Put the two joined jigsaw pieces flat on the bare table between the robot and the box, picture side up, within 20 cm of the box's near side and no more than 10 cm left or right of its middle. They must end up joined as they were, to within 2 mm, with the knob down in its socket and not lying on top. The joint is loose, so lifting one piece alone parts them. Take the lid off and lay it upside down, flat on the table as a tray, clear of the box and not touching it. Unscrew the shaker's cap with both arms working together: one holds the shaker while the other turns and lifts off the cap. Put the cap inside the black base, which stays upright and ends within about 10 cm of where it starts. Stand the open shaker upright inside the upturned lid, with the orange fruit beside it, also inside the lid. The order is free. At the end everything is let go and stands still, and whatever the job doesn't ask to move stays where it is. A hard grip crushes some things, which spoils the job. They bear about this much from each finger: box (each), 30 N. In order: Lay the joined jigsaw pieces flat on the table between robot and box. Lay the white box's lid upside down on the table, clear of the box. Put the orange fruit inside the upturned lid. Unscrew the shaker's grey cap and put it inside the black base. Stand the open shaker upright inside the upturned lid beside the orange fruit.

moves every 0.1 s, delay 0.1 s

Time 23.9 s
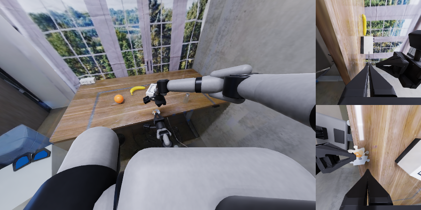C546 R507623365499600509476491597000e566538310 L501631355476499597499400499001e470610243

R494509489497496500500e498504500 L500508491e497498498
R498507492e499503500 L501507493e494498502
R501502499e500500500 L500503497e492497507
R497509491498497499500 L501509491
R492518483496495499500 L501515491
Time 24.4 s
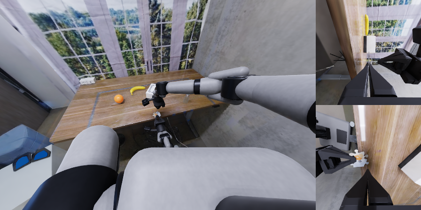C546 R505625362499600506473494596000e566540310 L502634353476499597499400499001e468610243

R492516484496495500500e496507500 L501516491e500499497
R492516484496495500500 L500514497
R497509491498497499500 L500504501
R498504494 L499504499
R500501497
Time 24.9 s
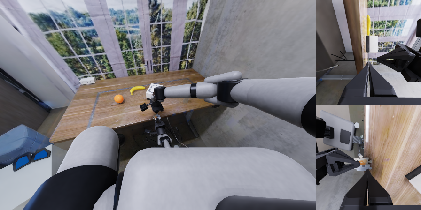C546 R501632356499600501467499595000e564543310 L502639350475499597500400499001e468610243

hold
hold
hold
hold
hold
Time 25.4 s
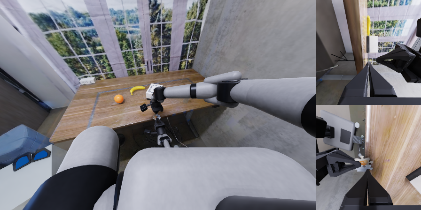C546 R502632356500600501467499594000e563543310 L502639350475499597500400499001e468610243

hold
R499503501 L500502502
R498507502 L499505503
R499510503 L500507505
R498511502 L501506505
R497510502 L501506505
R497510502 L501505505
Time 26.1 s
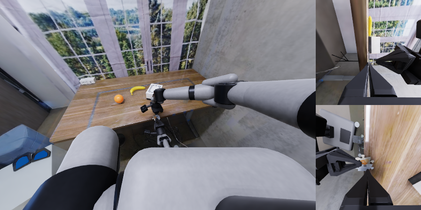C546 R502636357500600500467500594000e562545310 L501642352475500597500400500001e469610244

R497508501 L501503503
R498507501 L501503501
R498506502 L501502500
R498507502 L502502500
R498506501 L501503500
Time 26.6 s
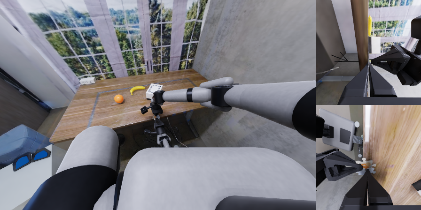C546 R501640357500600500467500594000e560548310 L501643353475499597500400499001e470610244

R498506500 L501502500
R498504501
R499502502
R499502501
R499502501
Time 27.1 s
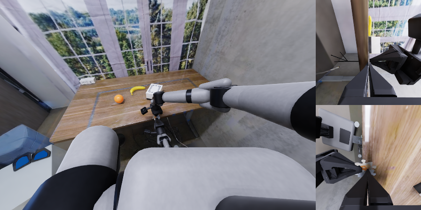C546 R501641357500600500467500594000e560549310 L501643353475498597501400498001e470610244

R499502501
R499502501
R499502501
R499502501
R499502501
R499502501
R499502501
R499502501
R499502501
R499502501 L501501500500500500514
R499502501 L501501500500500500507
R499502501 L501502500499501500509
L501504500498501500506
R499502502 L502503495498501500506
R498502504 L504503491498500499505
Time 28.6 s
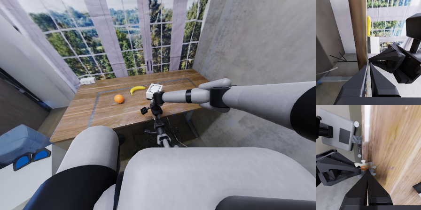C546 R498640360500600500466500594000e557548313 L498641356474497596501400497007e468609247

R499502504e498502500 L503503492e497499498
R499502506 L503499491
R499502505e497502500 L499496494e494498501
R499503508 L499496492
R498502510 L496490491
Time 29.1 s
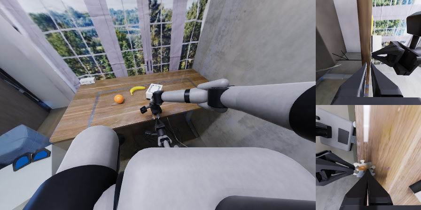C546 R497640363500600501465499594000e555548313 L500643353475501597499400500011e467609246

R499502512 L493483491
R498502511 L490478494
R498502512 L490478494
R497502512 L489478497501502503500
R497502511 L489479500501504504500
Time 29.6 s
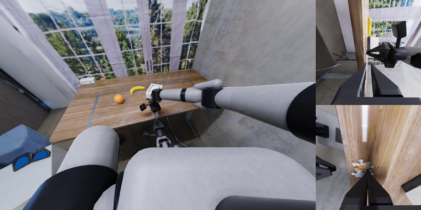C546 R495640370500600502465498594000e550549313 L498638350476502597499400501011e461607245

R497502510 L488480506502508506500
R497502510 L490482509501512507500
R498502507 L491484511500515508500
R500503504 L491484511500514507500
R499499500 L492485511500514507496
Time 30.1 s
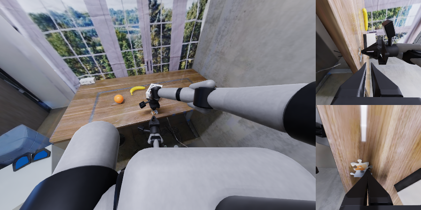C546 R493640376500600502465498594000e543549313 L493632353494502600509400502011e445601249

R501496499 L492486511500514507500
R503484499 L489485512501514507500
R507474501 L489484513500514507500
R514466507 L491485512500514507495
R517465507 L491484512501514507495
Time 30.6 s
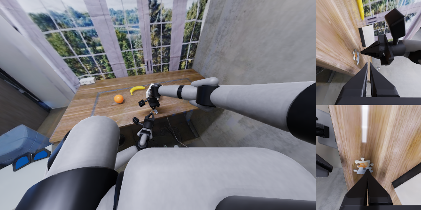C546 R493634375498600501464499593000e546547314 L489628358519506598520402502002e430590255

R513479504 L494488507501508505500
R507491503 L497491503502502502500
R503498500 L502493500
R502499499 L502495500501500500506
R502499499 L502495499
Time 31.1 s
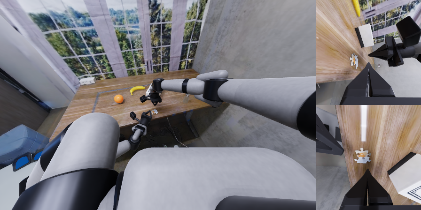C546 R496627377499600502464498593000e550542314 L486625361528507596526403500000e424583258

R502499499 L502494500
L502496500
L501498499
hold
L500498500
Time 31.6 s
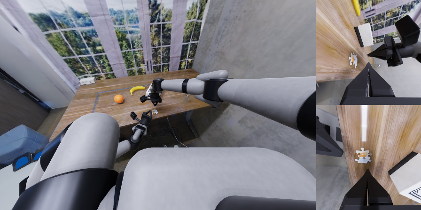C546 R496627377499600501465499594000e550542314 L487625361528507596525403500000e424583258

hold
hold
R511495499494510507500 L504496505499508504500
R522490499489520514500 L509492511498516507500
R533488503488526515500 L509488516499521509500
R536490503488526514500 L506489517499520510500
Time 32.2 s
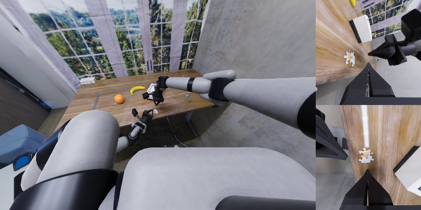C546 R501624376486599492482506598000e557542315 L491623363542510590530405497000e422578261

R530491499488524515500 L505490517498519510500
R528490499488524516500 L506489517498520510500
R530490502488525515500 L506487518498520510500
R532491502488526514500 L507486518498519509500
R532491501488525515500 L511484518498520508500
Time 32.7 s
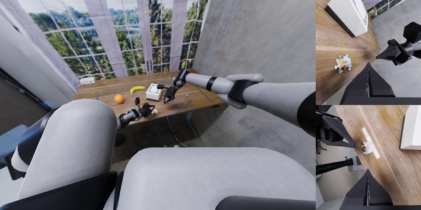C546 R515618375454587482520531593000e575543312 L495619369568524569544411488000e419568272

R533491501488525515500 L511485519499520509500
R537492502488525514500 L512483520500519508500
R539492501489524513500 L515481520499519507500
R540491500489523513500 L516481521499520507500
R542491500488523513500 L517480523499520507500
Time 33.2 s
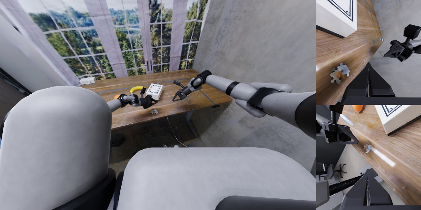C546 R531611375425566490543559569000e590547305 L500616377582540541552418476000e427562288

R543492501488524513500e527513478 L518478523499519507500
R543493500488524512500e526514477 L520478521498519506500
R526500498493513506500 L515483513499512502500
R511506497498504500500 L510488505500504499500
L504496498
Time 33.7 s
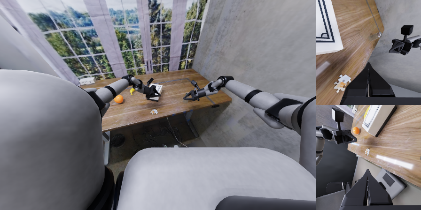C546 R551608372414550508548577541000e604553293 L509610384585551517553424462000e444554302

R498500502 L499501498
R500501502 L499500498
R501501502 L500499498
hold
hold
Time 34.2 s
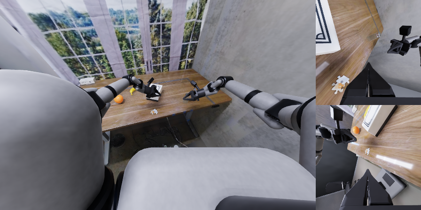C546 R550608371414550508548577541000e604553293 L509610383585550516552424462000e445554302

B504504500
B508507500
B512510501
B514512501
B515513500
B515513500
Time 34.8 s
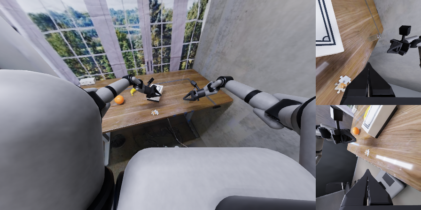C546 R548608369414550507549577542000e602552290 L507609381585550516552423463000e443554299

B515513500
B515513500
B515512500
B515512500
B515512500
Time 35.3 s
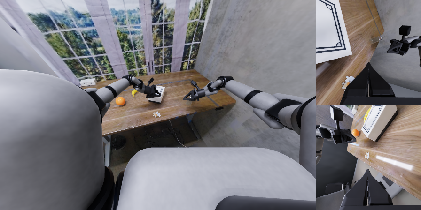C546 R551608370414550508549577541000e604553291 L510609381585550515552423463000e445554301

B514512500
B514513500
B514513500
B515513500
B515513500
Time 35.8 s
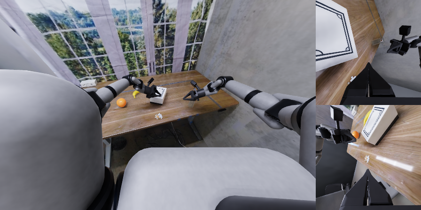C546 R551611371414550508549577541000e605555292 L510612383585550515552423463000e445557302

B515512500
B515512500
B515512500
B515513500
B515513500
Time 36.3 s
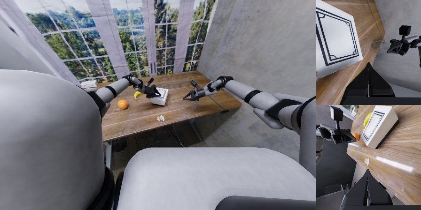C546 R551610371414550507548577542000e605554292 L510611382585550516552423463000e445556301

B515513500
B514513500
B514512500
B514512500
B515512500
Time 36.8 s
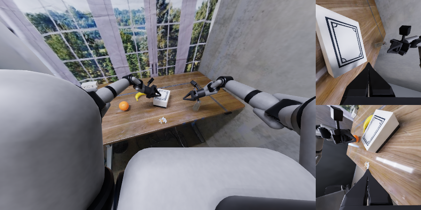C545 R548606372414550507548577542000e602551293 L507608383585550516552423463000e443552302

B515513500
B515513500
B515513500
B515513500
B515512500
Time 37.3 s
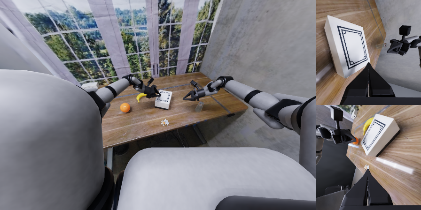C547 R550610370414550507548577542000e604555291 L508611381585550517552423463000e445556299

B515512500
B514512500
B514513500
B514513500
B515513500
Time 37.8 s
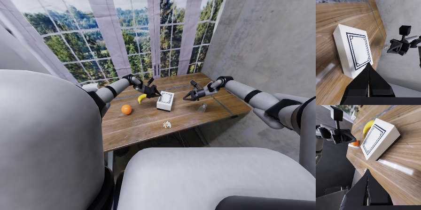C547 R550611369414550508549577541000e603555290 L509612380585550515552423463000e444557300

B515513500
B515512500
B515512500
B515512500
B515512500
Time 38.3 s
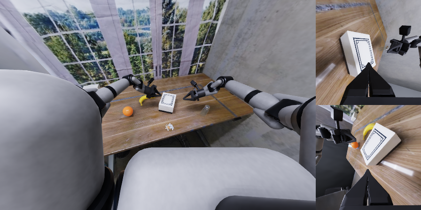C547 R547608370414550507548577542000e602553291 L506609381585550517552423463000e442554299

B515513500
B514513500
B514513500
B514513500
B511509500
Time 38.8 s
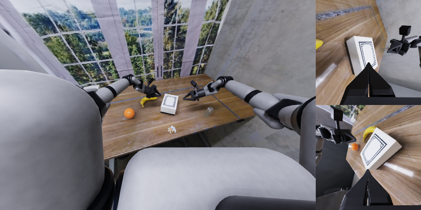C546 R547609370414550507548577542000e602554291 L506610382585550516552423463000e442555300

B507506500
hold
hold
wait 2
R500515501500499500500 L500515501
R500531501 L501531502500500501500
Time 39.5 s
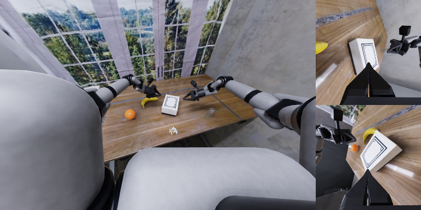C546 R544606370414551508549576542000e597550291 L502607381585550516552423463000e439552300

R497539499498498501500 L503540501
R494539497498496501500 L507537501501500501500
R492527500499497502500 L508527501
R490518501500498502500 L508521501
R489509501 L508510501
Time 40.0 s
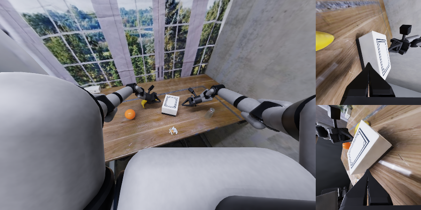C546 R545623371415552506550576543000e591556294 L503624381584551516553423464000e444557301

R489504501 L509504501
R490499502 L509500500
R491498502 L510499500
R492497503 L509499500
R492497503 L509499499
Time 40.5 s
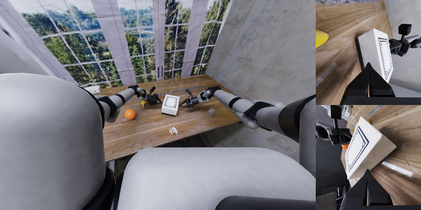C546 R541626371414551504548576543000e588558296 L505626381585551516553423464000e446558302

R492498503 L510499498
R493498503 L509500499
R496498502 L506500500
R496497501 L505500500
R496497501 L505499499
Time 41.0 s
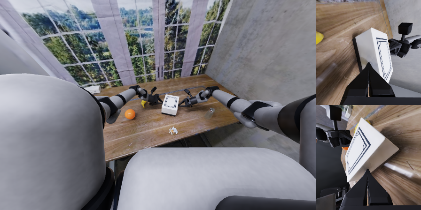C546 R539626372414551505548576543000e587558296 L508626380584551516553423464000e446559301

R497498501 L505499499
R497498501 L505499500
R496497500 L505499500
R497498500 L505499499
R498499500 L505499499
R497498499 L504499499
